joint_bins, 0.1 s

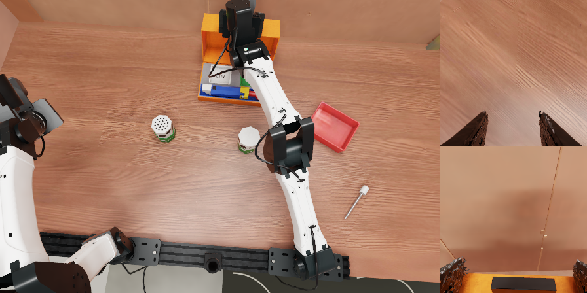R joints 23 156 150 -17 21 11, 693 -31 171, 93 -1 -38, -2 -100 -3, 80. L joints 29 75 66 -43 -8 -9, 294 438 219, 48 41 -77, 65 -76 0, 38. Camera 56 -8 814, 32 2 -95, 7 -100 1

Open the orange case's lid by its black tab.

129 118 115 135 130 129 217 128 128 128 128 128 128 101
